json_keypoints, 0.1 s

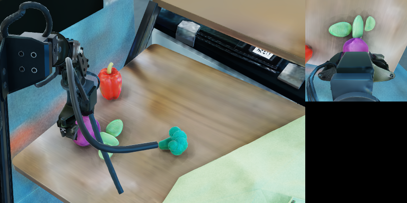R 289 167 43, 0 0 -100, -97 -24 0, 53. Camera -109 -289 646, 59 43 -68, 59 -81 0
{"arm": {"points": [288.6, 167.7, 162.8, 324.5, 175.9, 42.9, 253.4, 158.4, 42.8]}}

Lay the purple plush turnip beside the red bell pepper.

{"arm": {"points": [289.4, 166.0, 153.6, 325.4, 174.1, 33.7, 254.4, 156.6, 33.5]}}
